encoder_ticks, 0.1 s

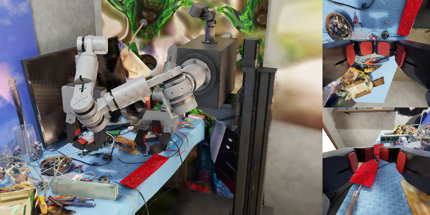R joints -26 77 129 76 -124 -41 5, 237 139 65, -10 95 -29, 100 10 -1, 3. L joints -153 -60 138 -111 -75 123 19, 389 390 150, 0 0 -100, -100 1 0, 0. Camera -420 1593 866, 35 -87 -34, -93 -37 0
1754,2925,3516,2917,633,1586,2104,3,310,1361,3614,787,1196,3444,2270,0

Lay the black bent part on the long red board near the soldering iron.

1756,2917,3507,2923,621,1577,2104,0,310,1361,3614,787,1196,3444,2270,0
